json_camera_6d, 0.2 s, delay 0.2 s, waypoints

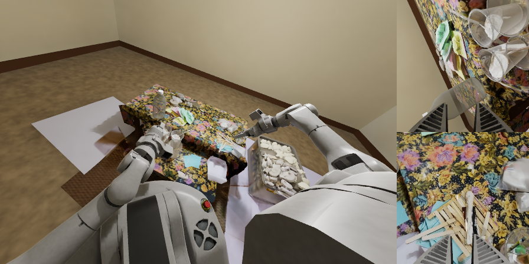R 248 24 859, -54 30 79, 70 -37 62, 25. L -199 -26 703, -7 -39 92, -64 72 26, 34. Base. Head -26 48. Camera 766, 24 -69 -69
{"right": {"position": [0.248, 0.024, 0.859], "rotation": [-0.477, -0.879, 0.012, 0.695, -0.368, 0.617], "gripper": 0.025}, "left": {"position": [-0.199, -0.026, 0.703], "rotation": [0.765, 0.571, 0.297, -0.640, 0.725, 0.255], "gripper": 0.034}, "base": [0.000, 0.000, 0.000], "head": [-0.455, 0.831]}

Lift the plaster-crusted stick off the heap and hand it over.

{"right": {"position": [0.247, 0.026, 0.859], "rotation": [-0.473, -0.881, 0.009, 0.697, -0.368, 0.616], "gripper": 0.026}, "left": {"position": [-0.192, -0.029, 0.711], "rotation": [0.724, 0.619, 0.304, -0.686, 0.693, 0.223], "gripper": 0.036}, "base": [0.000, 0.000, -0.001], "head": [-0.455, 0.831]}
